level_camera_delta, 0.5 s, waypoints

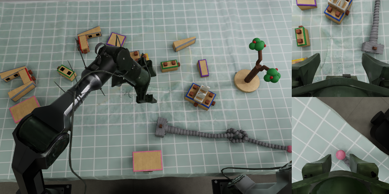R 500 795 146, 3 100 1, -77 3 -63, 35. L 21 738 337, 47 88 2, 0 2 -100, 89. Camera 856, 0 93 38, 100 0 0

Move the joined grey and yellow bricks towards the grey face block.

R490499498498500504501 L460490570498489488501
